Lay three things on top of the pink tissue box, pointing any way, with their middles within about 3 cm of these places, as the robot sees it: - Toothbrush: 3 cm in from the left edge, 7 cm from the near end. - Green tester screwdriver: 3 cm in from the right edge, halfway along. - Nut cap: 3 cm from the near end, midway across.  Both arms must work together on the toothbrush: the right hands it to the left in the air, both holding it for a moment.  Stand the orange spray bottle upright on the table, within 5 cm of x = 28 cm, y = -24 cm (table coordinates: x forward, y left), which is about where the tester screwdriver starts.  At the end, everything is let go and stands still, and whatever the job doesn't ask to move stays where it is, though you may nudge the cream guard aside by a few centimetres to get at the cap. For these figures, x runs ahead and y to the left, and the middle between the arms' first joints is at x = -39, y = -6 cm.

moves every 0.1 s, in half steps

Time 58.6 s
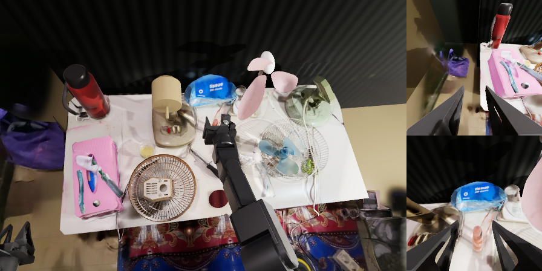C568 R528717350487537592599511510062e560668240 L391697258485547587598499517041e388678140

R503518492493498498500
R503516492493498498500
R502520490490498498500
R503520492490498498500
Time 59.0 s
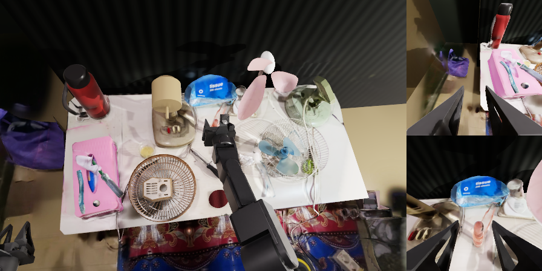C568 R527719349486542590599510511062e560668240 L391697258485547587598499517041e388678140

R502520493490498498500
R503520492492500500500
R507516493494500500500
R506506497
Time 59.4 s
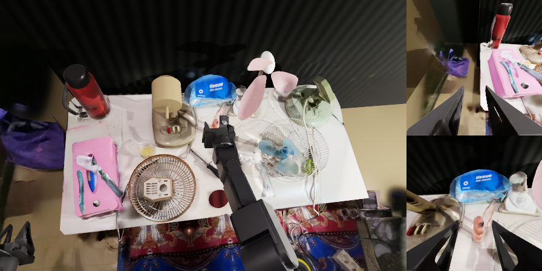C568 R527722348485546588599511511062e560668240 L391697258485547587598499517041e388678140

R503506497
R503506497
R503506497
R503506497
R503506497
R504506499
R503506497
R506506497
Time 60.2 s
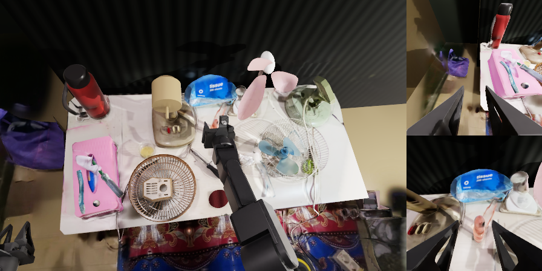C568 R527722348485546587599511512062e560668240 L391697258485547587598499517041e388678140

R504504499
R501504499
R503504497
R504504499
R501504499
R504504499
R504504499
R503504497
R501504499
R501504499
R504504499
R504504499
R504504499
R503504497
R504504499
R501504499499500499495
R504504499499502499495
R503502500500500500490
R501502499500500500490
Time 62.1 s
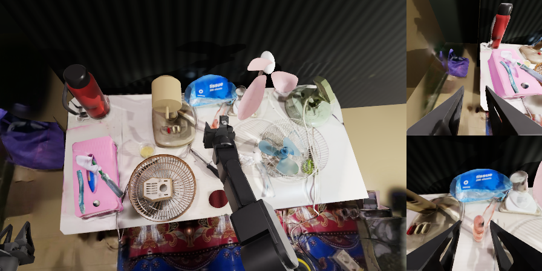C568 R527722348485546587599511511052e560668240 L391697258485547587598499517041e388678140

R504504499499500499490
R501502499500500500490
R503502500500500500490
R501504499500500500490
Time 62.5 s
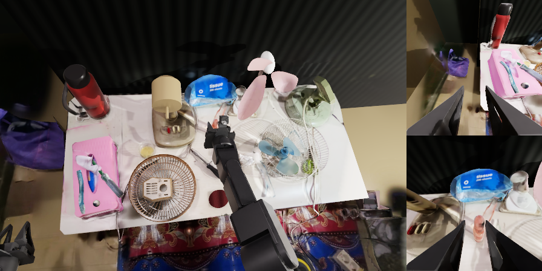C568 R527722347485546587599511511036e560668240 L391697258485547587598499517041e388678140

R504504499499502499490
R504504499499502499490
R503502500500500500490
R504502499500500500490
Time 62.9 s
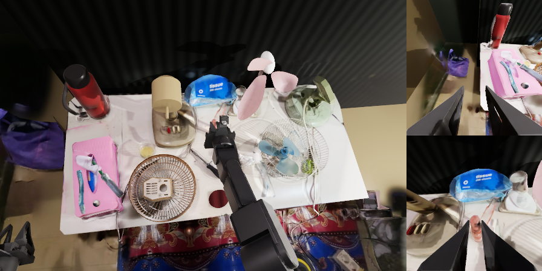C568 R527722348485546587599511511021e560668240 L391697258485547587598499517041e388678140

R507504499499500499490
R503504500500500500490
R501504499500500500491
R504504499499502499491
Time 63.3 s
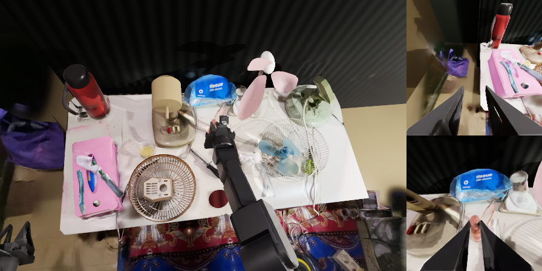C568 R527722348485546587599511511018e560668240 L391697258485547587598499517041e388678140

R507502499499502499505
hold
R509490489
R510474479
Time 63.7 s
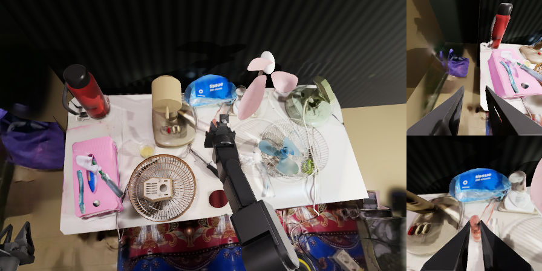C568 R528720347486548587599511510018e562669239 L391697258485547587598499517041e388678140

R518472466506496500500
R526484455
R525494448
R519494451
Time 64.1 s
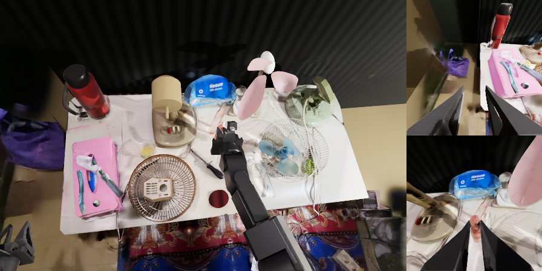C568 R533718339486547587599511510018e574678231 L391697258485547587598499517041e388678140

R515498461
R515502469
R516504473
R516510473
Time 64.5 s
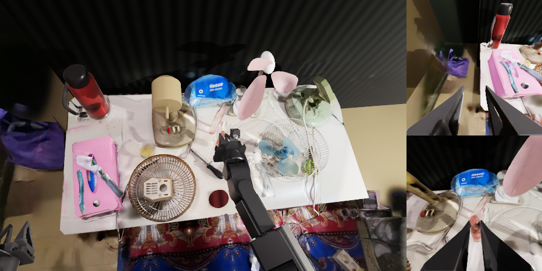C568 R534717334484546587599512512018e579682226 L391697258485547587598499517041e388678140

R514512480
R514512486
R512514489
R514516489
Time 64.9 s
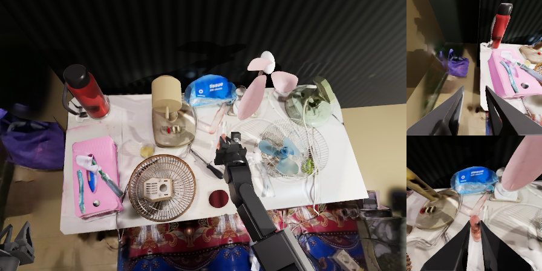C568 R535719332484546587599512512018e580683224 L391697258485547587598499517041e388678140

R516522488
R517522489
R516522490
R514520492
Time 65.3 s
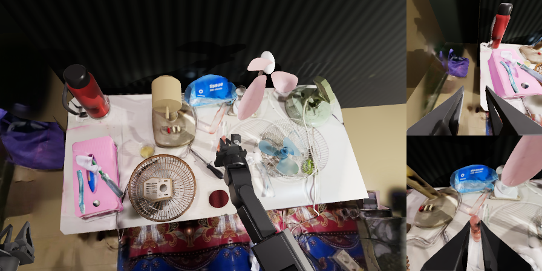C568 R535720331484546587599512512018e580684224 L391697258485547587598499517041e388678140

R513516493
R513514493
R514514495
R513512496
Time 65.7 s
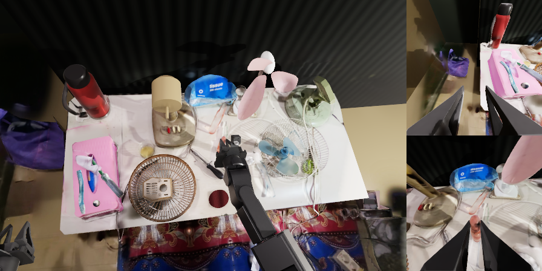C568 R535721330484546587599511512018e580684223 L391697258485547587598499517041e388678140

R513508496
R511508497
R511508497
R511508497
R511508497
R511508497
R510508496
R506504497
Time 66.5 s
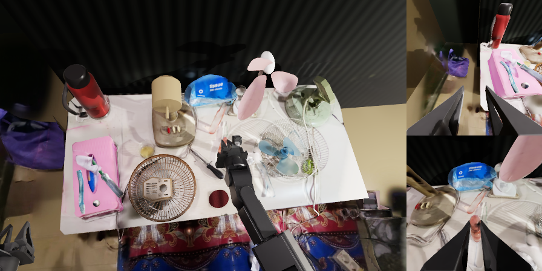C568 R537722330485547587599511511018e581684223 L391697258485547587598499517041e388678140

hold
hold
hold
R500500500500500500514
R500500500500500500509
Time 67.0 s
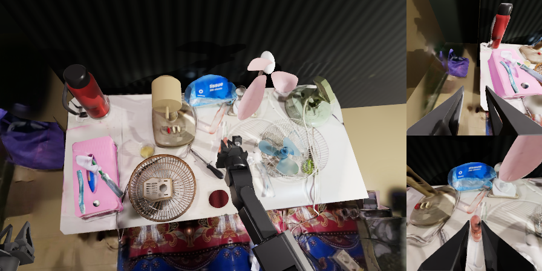C568 R537722330485547587599510511024e581684223 L391697258485547587598499517041e388678140

hold
hold
hold
hold
R500500500500500500538
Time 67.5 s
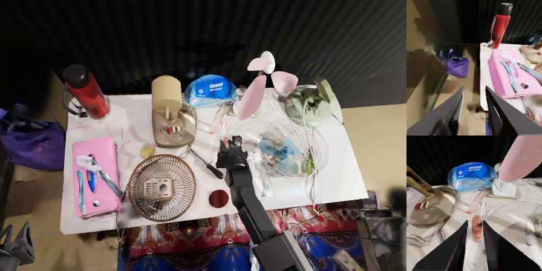C568 R537722330485547587599510511034e581684223 L391697258485547587598499517041e388678140

R500500500500500500538
R500500500500500500524
R500500500500500500505
hold
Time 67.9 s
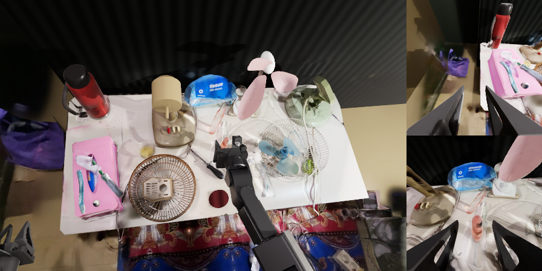C568 R537722330485547587599510511063e581685222 L391697258485547587598499517041e388678140

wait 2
R502486479
R505472459
R504458441
R501450438504498504500
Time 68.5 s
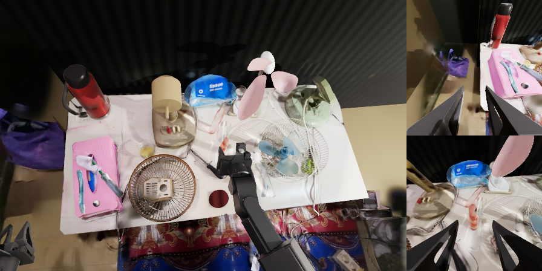C568 R540720322487549586599510509063e587687217 L391697258485547587598499517041e388678140

R494454456506496503500
R494454456506496503500
R501454446
R507456438
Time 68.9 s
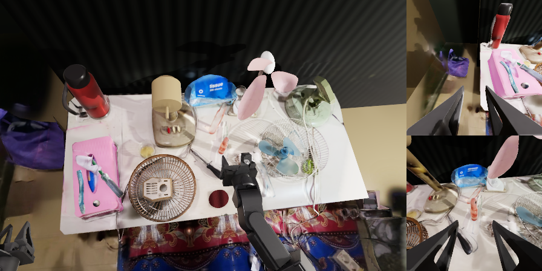C568 R542713312487548587599510510063e593689210 L391697258485547587598499517041e388678140

R502468459
R499468470
R498470472
R502476468
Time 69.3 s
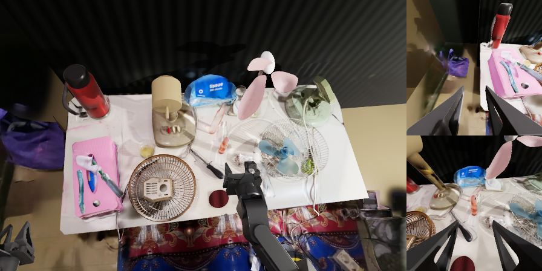C568 R543709305486547587599510510063e597690205 L391697258485547587598499517041e388678140

R503480472
R500480477e506508480
R497482483e503508483
R496488484
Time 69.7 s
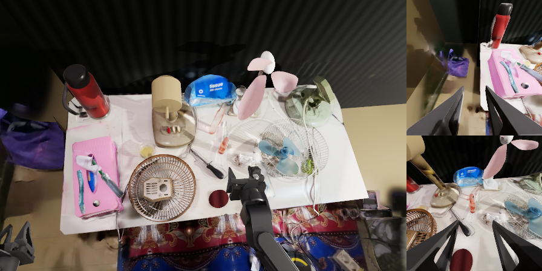C568 R545707301486547587599510510063e599691201 L391697258485547587598499517041e388678140

R493488484
R496486484
R502486484
R500488489
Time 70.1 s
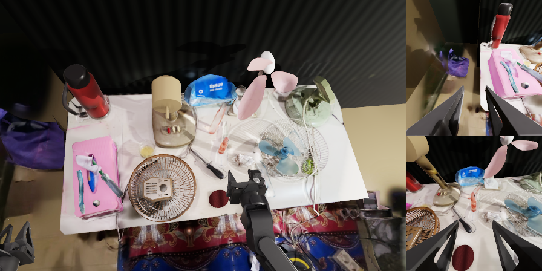C568 R545706299486547587599511511063e600691200 L391697258485547587598499517041e388678140

R497492494
R497494500
R497494500
R496494499
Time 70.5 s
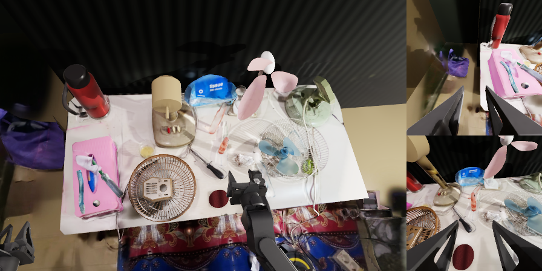C568 R545705298486547587599511511063e601691200 L391697258485547587598499517041e388678140

R497494500
R497494500
R497494500
R496494499
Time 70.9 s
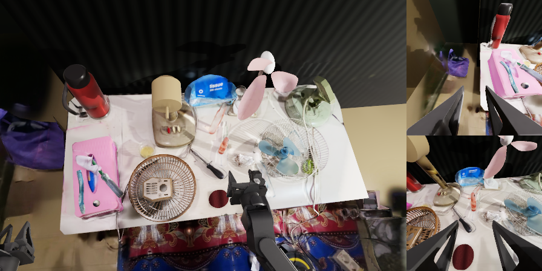C568 R545705298486547587599510511063e601691200 L391697258485547587598499517041e388678140

R496494499
R497494500
R497496500
R497496500
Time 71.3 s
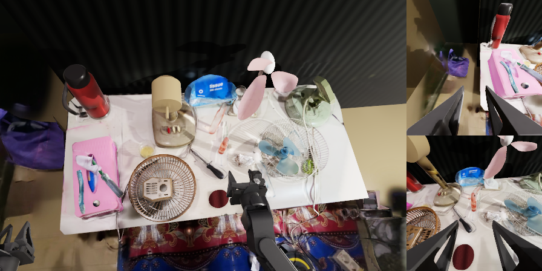C568 R545705298486547587599511511063e601691200 L391697258485547587598499517041e388678140

R497496500
R497496500
R497496500
hold
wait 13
done
